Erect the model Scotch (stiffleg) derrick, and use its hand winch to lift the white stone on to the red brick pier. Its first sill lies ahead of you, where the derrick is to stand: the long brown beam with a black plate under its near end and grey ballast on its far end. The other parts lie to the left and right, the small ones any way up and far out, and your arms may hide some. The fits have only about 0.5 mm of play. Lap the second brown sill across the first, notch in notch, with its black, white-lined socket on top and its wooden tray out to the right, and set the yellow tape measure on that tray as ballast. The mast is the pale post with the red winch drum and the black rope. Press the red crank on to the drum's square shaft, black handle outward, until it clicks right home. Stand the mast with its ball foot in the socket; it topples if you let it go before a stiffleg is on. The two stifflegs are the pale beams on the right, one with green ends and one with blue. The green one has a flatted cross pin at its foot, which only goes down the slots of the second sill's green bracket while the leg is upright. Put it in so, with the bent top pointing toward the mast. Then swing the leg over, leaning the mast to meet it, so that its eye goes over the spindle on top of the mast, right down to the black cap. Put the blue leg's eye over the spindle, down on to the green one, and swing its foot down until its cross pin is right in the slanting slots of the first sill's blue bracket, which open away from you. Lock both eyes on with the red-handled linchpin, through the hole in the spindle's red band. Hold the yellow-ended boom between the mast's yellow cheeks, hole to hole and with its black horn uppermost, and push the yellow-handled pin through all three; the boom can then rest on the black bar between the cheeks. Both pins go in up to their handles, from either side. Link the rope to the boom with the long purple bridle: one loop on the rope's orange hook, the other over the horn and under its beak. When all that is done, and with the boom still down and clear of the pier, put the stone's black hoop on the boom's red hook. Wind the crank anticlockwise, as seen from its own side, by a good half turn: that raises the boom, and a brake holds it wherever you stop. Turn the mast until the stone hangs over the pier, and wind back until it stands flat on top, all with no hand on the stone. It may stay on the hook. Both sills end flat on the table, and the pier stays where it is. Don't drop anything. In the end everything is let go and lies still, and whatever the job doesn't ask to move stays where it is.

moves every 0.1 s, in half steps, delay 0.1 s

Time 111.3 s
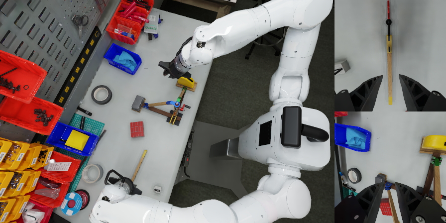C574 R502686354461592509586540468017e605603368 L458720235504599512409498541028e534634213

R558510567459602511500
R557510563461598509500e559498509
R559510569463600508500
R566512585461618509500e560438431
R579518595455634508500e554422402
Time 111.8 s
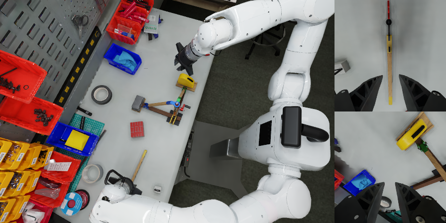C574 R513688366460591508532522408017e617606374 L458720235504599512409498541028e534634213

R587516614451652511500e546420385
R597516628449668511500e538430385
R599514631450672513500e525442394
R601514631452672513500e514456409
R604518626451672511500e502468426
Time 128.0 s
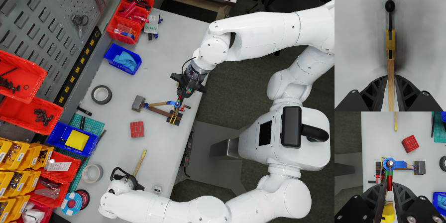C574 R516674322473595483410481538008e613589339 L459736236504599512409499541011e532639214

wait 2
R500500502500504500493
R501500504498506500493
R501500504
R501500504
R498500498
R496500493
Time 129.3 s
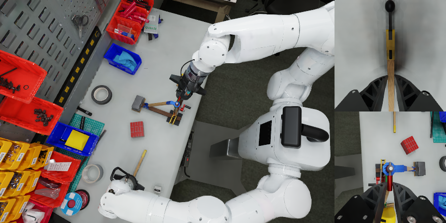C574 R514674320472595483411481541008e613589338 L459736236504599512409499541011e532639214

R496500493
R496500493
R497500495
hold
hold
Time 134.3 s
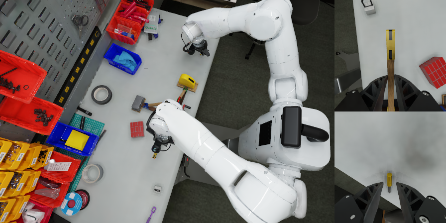C574 R556732416532593521448498585022e585613368 L495706277493598483410501543011e554603238

R502514500
R502512498
R501512496
R501512496
R499508496498498500478
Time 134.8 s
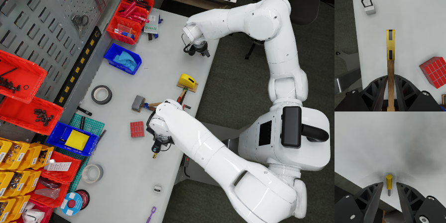C574 R557735416531592521448498585022e585614369 L495706277493598483410501543011e554603238

R497502497498498500478
R497500497498498500491
R497500497500500500492
R498500498500500502492
hold
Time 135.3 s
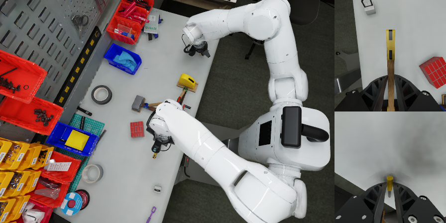C574 R557735416531593521447499585009e585615369 L495706277493598483410501543011e554603238

hold
hold
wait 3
R500482500
R500464500
R498444490502490498492
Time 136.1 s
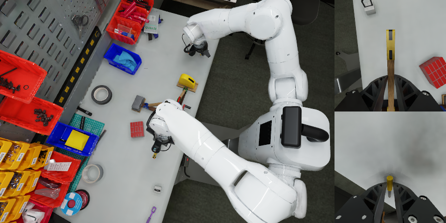C574 R556733415531593520447499585009e586613367 L495706277493598483410501543011e554603238

R499434476502480498492
R488442421501442496492
R484452376503408493492
R482462346500398492492e567430425
R484464350500400492492e572446439
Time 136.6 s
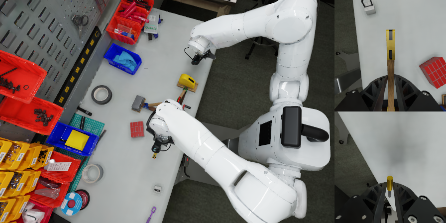C574 R553719398520591535413500549009e594599354 L495706277493598483410501543011e554603238

R481466351499400494492
R481464353501398494492
R480462349503394493492
R477460345503392495492
R478462349503394495492
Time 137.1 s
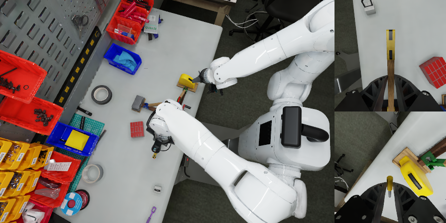C574 R547710359488591540410507458009e612590341 L495706277493598483410501543011e554603238

R477464353503398495492e547502518
R483472387501424496492e525506527
R488478419502446498492
R493488461502472500492
R497496486500492500492
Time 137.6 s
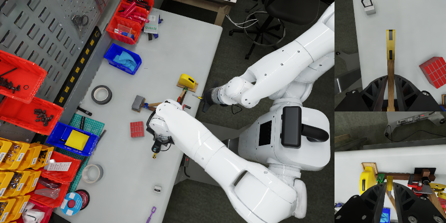C574 R543703331469591526458511410009e622589343 L495706277493598483410501543011e554603238

hold
hold
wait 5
L500502502496498499490
L501502504493498497490
L503506503
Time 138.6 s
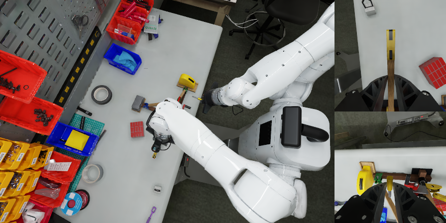C574 R543703330468591525460511409009e622589343 L495706278494598481410502543011e554604239

L502504502
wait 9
L500504500
L500506502
L500508502
L500508502
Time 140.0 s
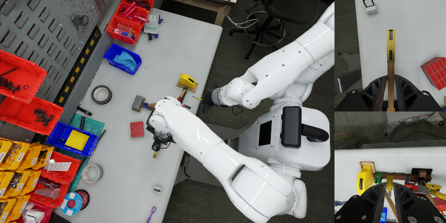C574 R543703330468591525460511409009e622589343 L496707278494598480409503542011e554605241

L500512502
L502514502500498498490
L502514502
L500512500
L500508498
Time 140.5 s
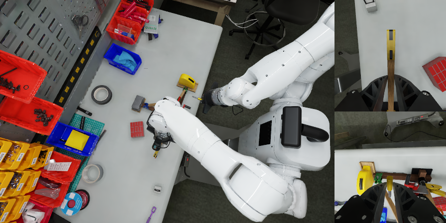C574 R543703330468591525460511409009e622589343 L496710279496598480409504541011e553606242

L500506498e506498509
L500504498e506498509
L497498497
L498498498
hold
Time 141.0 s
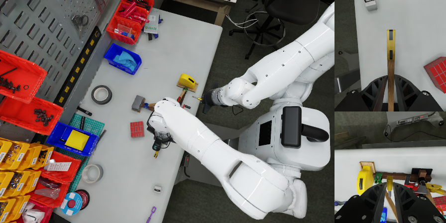C574 R543703330468591525460511409009e622589343 L496711278496598480409505541011e553606243

hold
L500500498
L502500498498498500490
hold
hold
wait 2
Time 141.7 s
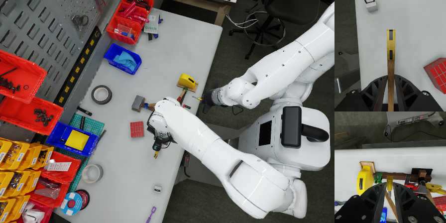C574 R543703330468591525460511409009e620589342 L496711278495598479409505541011e553606243

R483508477
R468518456502502500492
R461524443
R460524441503500497492
R458522442
R470514460e451510474
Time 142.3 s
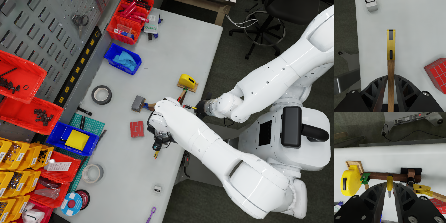C574 R535708318469591527459513410009e607589332 L496711278496598479409505540011e553606243

R473518461e452512476
R469524454502500500492
R469526452
R481516471502500500492
R490518482
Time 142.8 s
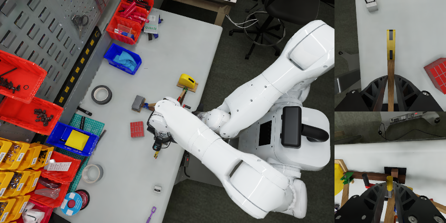C574 R527713308470591528459514410009e595592324 L496711278496598479409505540011e553606243

R490524484
R493522485e472514494
R495518489e475512499
R498518490
R496516493
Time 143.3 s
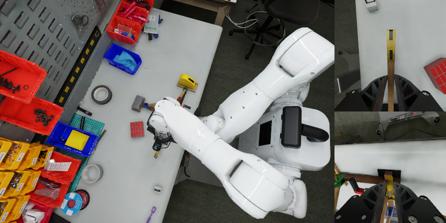C574 R525718304470591529459515410009e590595321 L496711278496598479409505540011e553606243

R496514493
R497510495
R497510495
R496512493
R497512495e481510506
